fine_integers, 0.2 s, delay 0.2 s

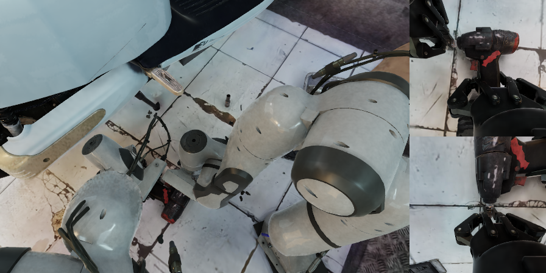R 295 -79 32, 1 3 -100, 80 60 3, 22. L 290 73 39, -28 -26 -92, -65 76 -2, 56. Camera 52 -30 963, 38 -14 -92, -35 -94 0
29509,-7931,3179,-14079,-28035,-506,2218,29047,7258,3880,9577,-25980,2162,5650

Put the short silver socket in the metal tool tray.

31346,-12442,3367,-14831,-28033,176,0,26533,11089,3650,7613,-25651,1636,1604
